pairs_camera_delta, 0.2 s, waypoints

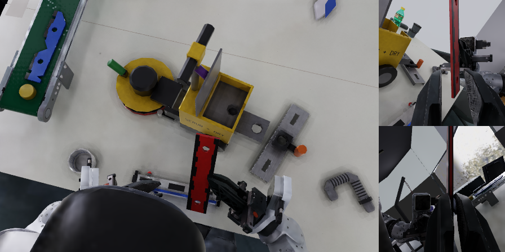R 40 89 575, -74 -63 -25, 23 -58 78, 5. L -59 107 590, 94 -33 -6, 17 64 -75, 21. Camera 761, 0 -28 -96

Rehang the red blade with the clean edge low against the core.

R: position x=-1 y=+3 z=+1 rotation rx=-1.0 ry=-0.8 rz=-0.4 grip=-5 | L: position x=+3 y=+2 z=-9 rotation rx=-1.3 ry=+3.1 rz=-2.7 grip=+1
